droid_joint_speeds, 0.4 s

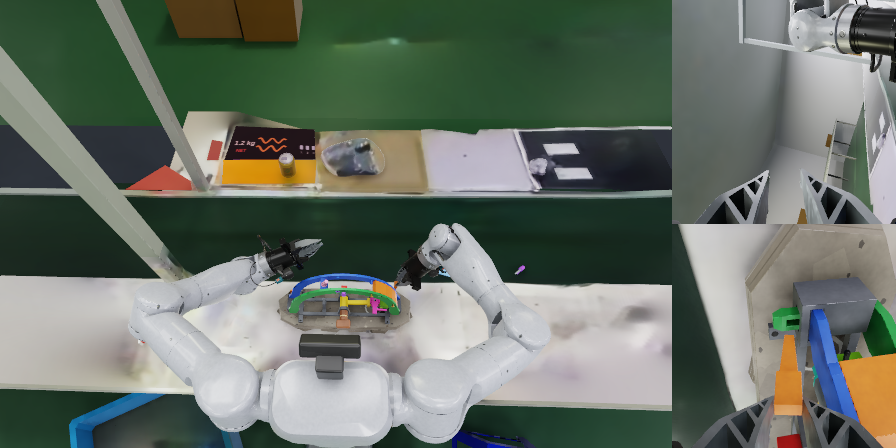R joints 150 34 -162 -82 -158 -20 -77, 401 -186 131, -16 51 -84, -98 -1 18, 13. L joints 9 -37 35 -87 22 -33 59, 456 63 293, 34 -91 26, -9 -30 -95, 17. Camera -124 -32 1317, 53 4 -85, 3 -100 -2

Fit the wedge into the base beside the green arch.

[-0.04, 0.01, 0.00, 0.03, 0.02, 0.04, 0.02, 1.00, 0.00, 0.00, 0.00, 0.00, 0.00, 0.00, 0.00, 0.80]
